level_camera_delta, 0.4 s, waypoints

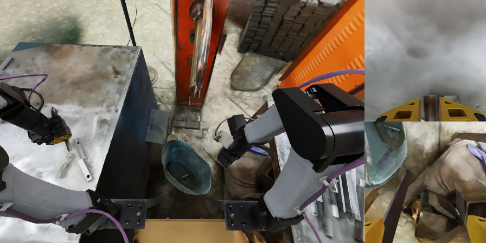R 207 683 160, 0 100 0, 77 0 64, 73. L -441 528 190, 2 100 -2, 83 0 55, 13. Camera 560, -1 90 43, 100 1 0

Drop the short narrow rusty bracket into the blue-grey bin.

R500500500500500500501 L501459500502500502487
